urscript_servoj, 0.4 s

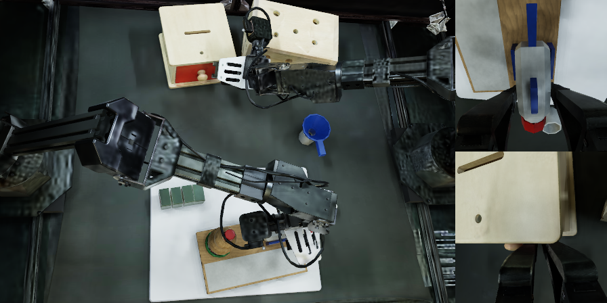R joints -14 27 6 -51 31 114, 213 53 65, 52 42 -75, 14 -90 -41, 3. L joints -15 42 -34 1 79 155, -148 -69 70, 1 -2 -100, 99 15 0, 33. Camera -252 200 863, 32 -18 -93, -6 -98 17
servoj([-0.2478, 0.4707, 0.1054, -0.8853, 0.5417, 1.9875]) # right
rq_move(241) # right
servoj([-0.2648, 0.7302, -0.5959, 0.0138, 1.3863, 2.6995]) # left
rq_move(120) # left

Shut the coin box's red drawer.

rq_move(245) # right
servoj([-0.2667, 0.7327, -0.5843, 0.0129, 1.3848, 2.7030]) # left
rq_move(170) # left
